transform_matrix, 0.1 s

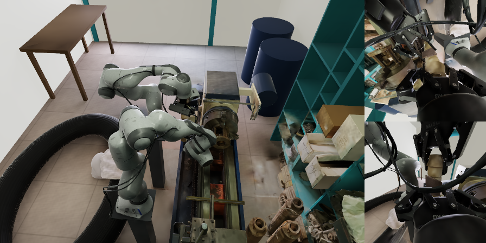R 235 119 643, -43 90 -2, 90 43 0, 48. L 229 151 691, 1 23 -97, -95 31 6, 62. Camera 303 -902 1706, -6 69 -72, 100 9 0
right matrix: -0.011 0.904 -0.428 0.235 0.020 0.429 0.903 0.119 1.000 0.002 -0.023 0.643; gripper: 0.048
left matrix: -0.320 -0.947 0.012 0.229 -0.921 0.314 0.231 0.151 -0.223 0.063 -0.973 0.691; gripper: 0.062

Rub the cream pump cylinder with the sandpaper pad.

right matrix: -0.001 0.904 -0.428 0.232 0.008 0.428 0.904 0.123 1.000 -0.003 -0.007 0.627; gripper: 0.009
left matrix: -0.322 -0.947 -0.001 0.228 -0.921 0.313 0.231 0.151 -0.218 0.076 -0.973 0.693; gripper: 0.022
